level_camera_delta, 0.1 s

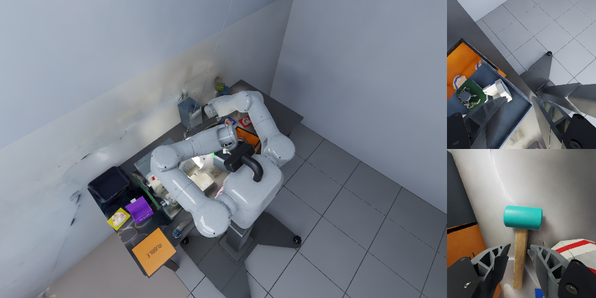R -19 1211 917, 8 99 -9, -64 12 76, 32. L 111 1054 649, 37 92 8, 12 4 -99, 37. Camera 1260, 1 83 56, 100 -1 0

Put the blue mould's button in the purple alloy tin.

R500500500500500500501 L501502549497455496501
